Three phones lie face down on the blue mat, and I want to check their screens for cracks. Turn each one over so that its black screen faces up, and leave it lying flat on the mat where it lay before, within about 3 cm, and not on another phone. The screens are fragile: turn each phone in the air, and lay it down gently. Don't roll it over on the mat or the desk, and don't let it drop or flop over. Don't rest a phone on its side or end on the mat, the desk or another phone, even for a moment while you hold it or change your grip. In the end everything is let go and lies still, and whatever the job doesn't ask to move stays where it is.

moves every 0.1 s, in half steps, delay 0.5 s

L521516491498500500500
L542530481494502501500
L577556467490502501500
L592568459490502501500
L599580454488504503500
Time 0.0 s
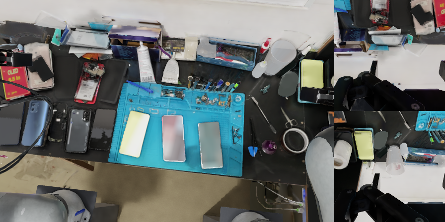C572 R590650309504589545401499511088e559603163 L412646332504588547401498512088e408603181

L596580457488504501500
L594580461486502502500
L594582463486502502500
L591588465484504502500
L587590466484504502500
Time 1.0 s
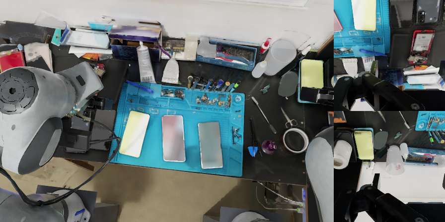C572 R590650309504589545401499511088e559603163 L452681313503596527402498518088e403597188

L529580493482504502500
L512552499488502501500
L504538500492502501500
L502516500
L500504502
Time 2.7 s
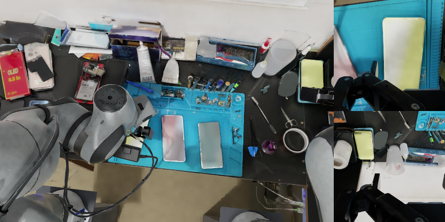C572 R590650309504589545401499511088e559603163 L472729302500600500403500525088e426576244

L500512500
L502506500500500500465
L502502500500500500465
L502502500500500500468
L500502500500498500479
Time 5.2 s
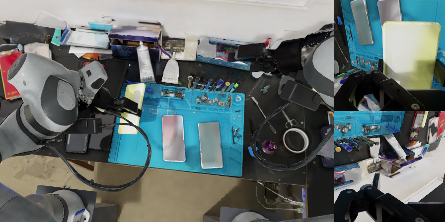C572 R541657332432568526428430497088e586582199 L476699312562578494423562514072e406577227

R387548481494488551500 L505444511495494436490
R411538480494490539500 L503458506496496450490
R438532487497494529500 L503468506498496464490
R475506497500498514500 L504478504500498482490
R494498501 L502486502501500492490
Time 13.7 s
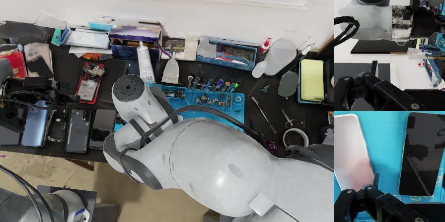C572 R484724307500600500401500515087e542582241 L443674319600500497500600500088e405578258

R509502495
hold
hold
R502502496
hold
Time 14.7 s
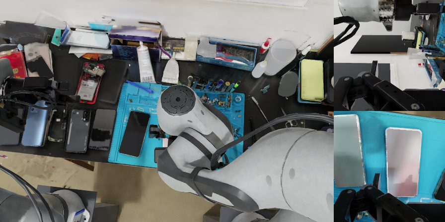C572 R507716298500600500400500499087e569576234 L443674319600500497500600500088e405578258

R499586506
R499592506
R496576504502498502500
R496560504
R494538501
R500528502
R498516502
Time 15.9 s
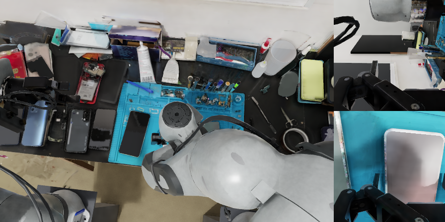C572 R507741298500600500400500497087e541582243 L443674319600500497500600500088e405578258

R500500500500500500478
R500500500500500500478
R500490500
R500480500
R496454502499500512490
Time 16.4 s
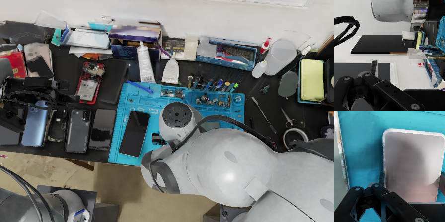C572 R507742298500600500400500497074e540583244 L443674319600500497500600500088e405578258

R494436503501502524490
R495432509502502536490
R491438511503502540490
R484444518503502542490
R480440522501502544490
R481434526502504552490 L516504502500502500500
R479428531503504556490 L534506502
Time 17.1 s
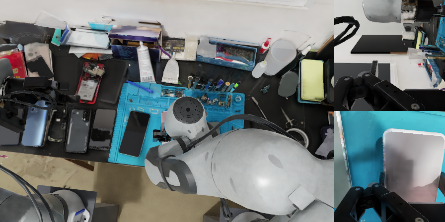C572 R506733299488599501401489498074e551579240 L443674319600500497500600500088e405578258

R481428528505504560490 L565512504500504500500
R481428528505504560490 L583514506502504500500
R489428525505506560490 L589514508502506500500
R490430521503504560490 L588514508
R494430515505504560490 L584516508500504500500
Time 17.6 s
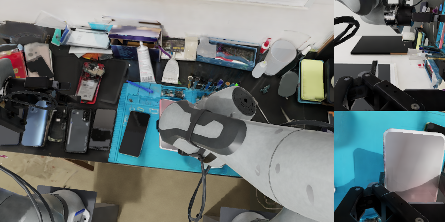C572 R502717304450586503414450501074e568576235 L445674319600500496500600500088e406578259

R499432510505504560490 L585516506500504500500
R504438504503504558490 L586516508500506500500
R506440499503504556490 L586516508500504500500
R506460499503504540490 L567512508500504500500
R504472496503502526490 L551508506
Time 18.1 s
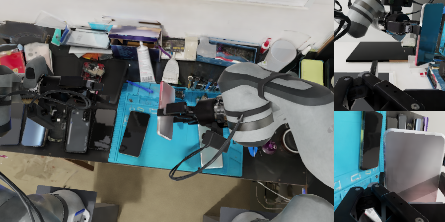C572 R498697310412547509453412502074e580577234 L466678320600500491500600501088e411578262

R500486498501500512490 L521502508
R502494500 L506500503
hold
hold
hold
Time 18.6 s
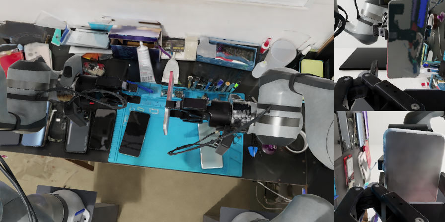C572 R499683311401504513496400500074e574577241 L486682320599500487500600500088e419579267

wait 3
L528498497
L556498493
L577500491
L576502493
L552500496
L536500498
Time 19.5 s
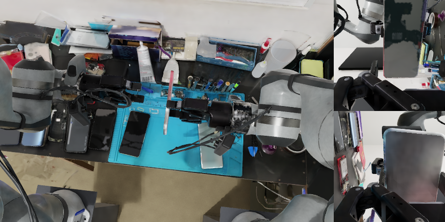C572 R499682311401500513500400500074e571578242 L488682321599500487500600501088e421580268

L518500502
L512500501
L506500501500500500465
L502500502498500500465
L502500502498500500468
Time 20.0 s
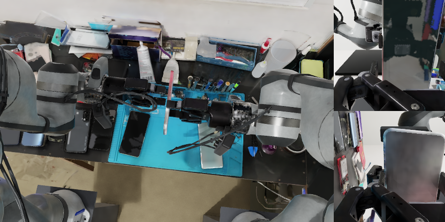C572 R499682311401500513500400500074e571578242 L504682319599500486500600501088e425580266

L502500502500500500478
L502500502500500500478
L502500502500500500478
R500500498500500500514
R500500498500500500514
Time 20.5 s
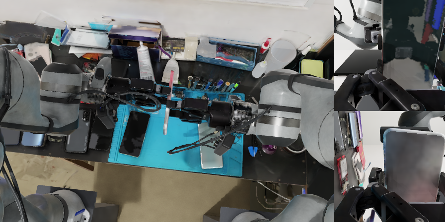C572 R499682311401500513500400500074e571578242 L506682319599500487500600500075e425580266

R522500495500500500514
R545500493500500500507
R577498491 L498504498501498512490
R589494488 L499510494501498524490
R593496487 L500516486503498544490
R591496487 L500522482503496556490
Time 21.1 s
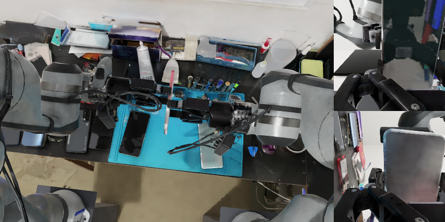C572 R500682311401500513500400500084e571578242 L506682319599500486500600500075e425580266

R589498488 L500534482503494564490
R591502487 L502536480503496562490
R591500487 L502550482503496562490
R591500485e461514559 L502552484503496560490
R589500488 L502560482505496560490
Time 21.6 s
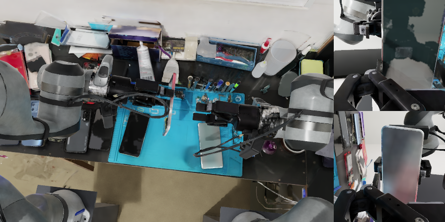C572 R519682308401500514500400500088e576578241 L506686318597523488477597501075e419577257

R591500487 L500564482503496560490
R589500488 L502568484503494556490
R589500488 L505564487504496550490
R579498489e527524541 L501564490503496544490
R567500490e532520533 L497566492503496540490
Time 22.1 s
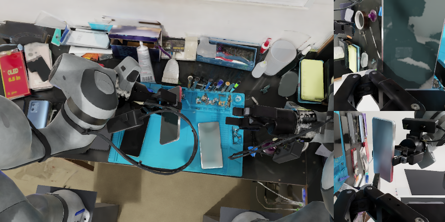C572 R543682305401500514500400500088e572580250 L506698313570571494429570502075e415575244

R548500494 L500568496504498538490
R538500496 L502570496504498536490
R516502496 L502572500504498532490
R504502500 L502570502503498528490
L500558502502498520490
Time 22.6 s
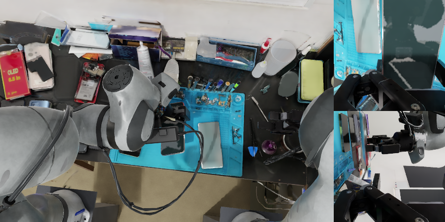C572 R565682302401500514500400500088e571587265 L507715308531595497405531499075e428577249

L502546502501500512490
L498528504
L498518504
L500506504
hold
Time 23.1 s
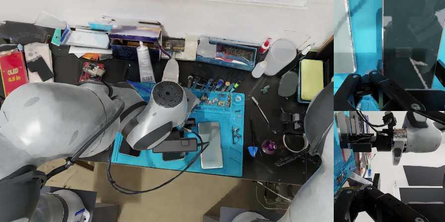C572 R571682301401500513500400500088e574589269 L507734306503600499400503497075e442582262

hold
hold
hold
L500502500
L500506500
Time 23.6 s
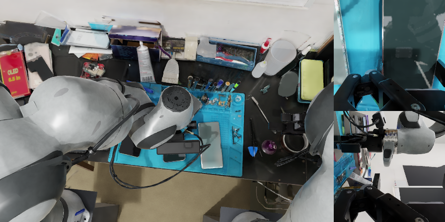C572 R571682301401500513500400500088e574589269 L507740306500600499400500497075e447586267

L500508500
L500510500
L500508500
L500508500
L500506502
L500508502
L500510500
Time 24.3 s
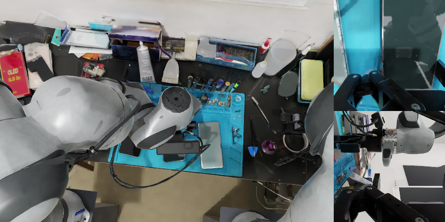C572 R571682301401500513500400500088e574589269 L507741306500600499400500498075e448586267

L500500500
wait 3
L500500500500500500514
L500500500500500500513
L502484500500500500513
L502468498500500500506
L519436490
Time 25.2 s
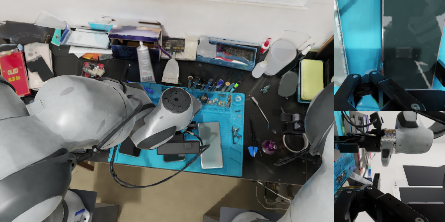C572 R571682301401500513500400500088e574589269 L507742306500600500400500498075e448586267

L532418480
L563414467
L582424458
L603448452498498500500
L607464453
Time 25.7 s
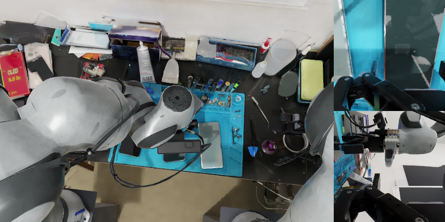C572 R571682301401500513500400500088e574589269 L508737307500600500400500497088e446585265

L586486464
L565496474500498502500
L527502491
L508500499
L496502502
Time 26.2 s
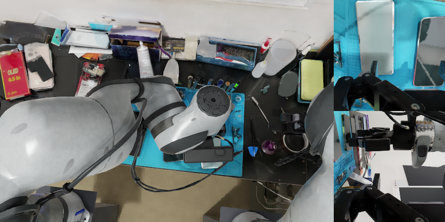C572 R571682301401500513500400500088e574589269 L528718297501600500400501497088e442581257

hold
hold
hold
hold
hold
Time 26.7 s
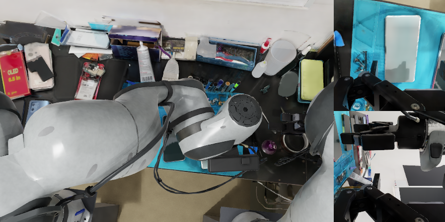C572 R571682301401500513500400500088e574589269 L539716292500600500400500496088e448584258

hold
L500526498
L500554498
L502586498
L504594500
L504576502
L504558502
L504536504
L502528502
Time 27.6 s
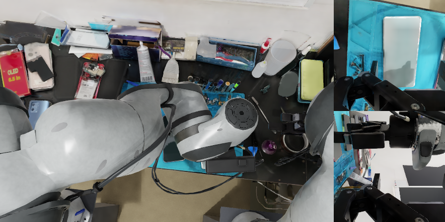C572 R571682301401500513500400500088e574589269 L538724292500600499400500496088e451586260

L502518504
L502512504
L502506502500500500465
L502504502500500500465
L502504502500500500469
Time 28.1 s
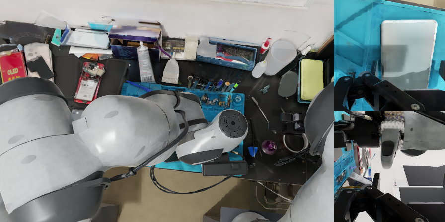C572 R571682301401500513500400500088e574589269 L538740291500600499400500496088e460593265

L502504502500500500479
L502504502500500500479
L502504502500500500479
hold
hold
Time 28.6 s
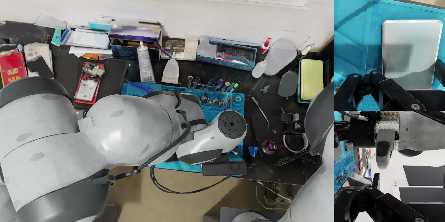C572 R571682301401500513500400500088e574589269 L539742292500600500400500496074e461593266

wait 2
L500490500
L500478500
L498442502499502494490
L496416502499502488490
L489392507497502476490
L485386512496504466490
L485404512496504462490
L485424508496504466490
L495444505495506470490
L497446508495506470490
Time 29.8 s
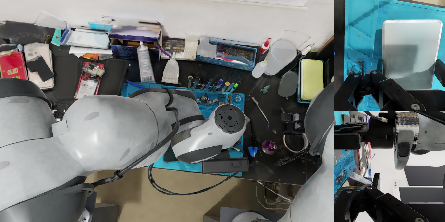C572 R571682301401500513500400500088e574589269 L539729293507600500400507498073e454588262

L493450509497504470490
L495452505496504468490
L496454504496504466490
L497450508496506462490
L497450510495506458490
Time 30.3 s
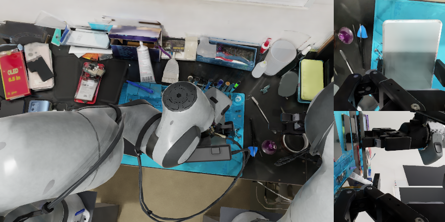C572 R571682301401500513500400500088e574589269 L537708296536593496407536501073e436579252

L495450509495506454490
L497450510496508446490
L497450508495508442490
R479498507500502500500 L497456508495508440490
R457496513500506500500 L499460506495508440490
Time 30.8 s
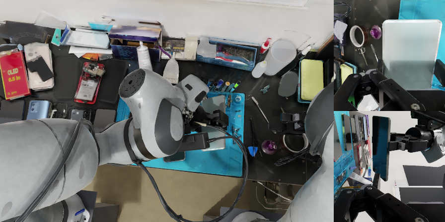C572 R571682301401500513500400500088e574589268 L536696299561579491421562502073e429576245

R420494521500510500500 L503468506495508440490
R403492528500512498500 L503474506495506440490
R416494524500510498500e525454386 L502482504494504452490
R440494519500508500500 L502486502496504464490
R481496510 L504488502500504484490
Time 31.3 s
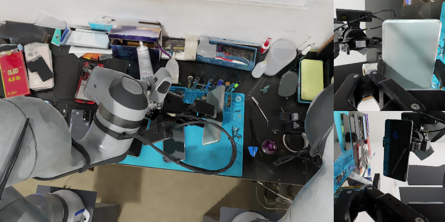C572 R569682302401499514501400500088e574588266 L535685302590541483459591503073e425576247

R490502501 L504488504501500494490
L502492502
L502490498
L502494498
L502492500
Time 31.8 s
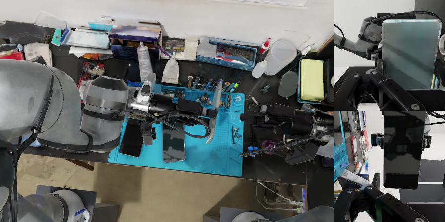C572 R550680308403499522501400500088e577579245 L535681302597501478498600500073e431580263

L502494500
hold
hold
hold
hold
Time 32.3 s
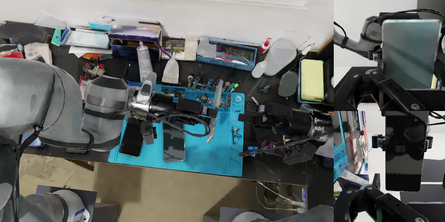C572 R549680308403500522500400500088e577579244 L535681302598501478499600500073e432580264

R475500507
R449498512
R427498517
R431498516
R453500514
R465502510
R483500506
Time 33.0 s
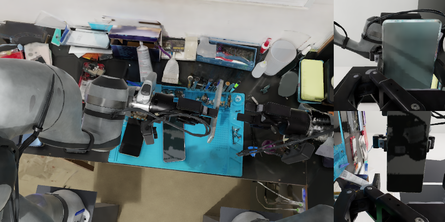C572 R547680308402500522500400499088e577578244 L535680302598500478500600500073e432580263

R488500501
R494498501500500500465
R496498502500500500465
R498500502500500500467
R498500500500500500477
